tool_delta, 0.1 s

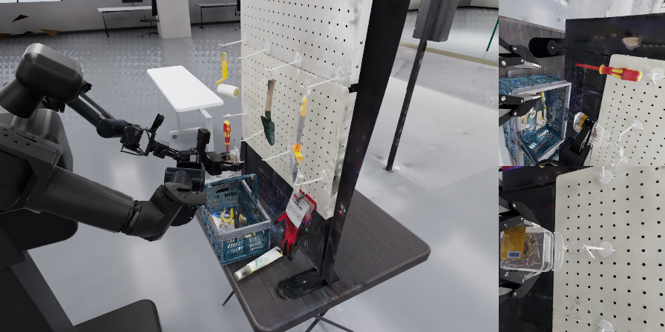R -47 593 992, 86 18 48, 49 0 -87, 63. L -262 633 1084, 89 46 6, 20 -27 -94, 39. Camera 889, 0 53 85, 100 0 0

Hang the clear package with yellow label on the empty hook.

R503499500501501500459 L500500500500500500501
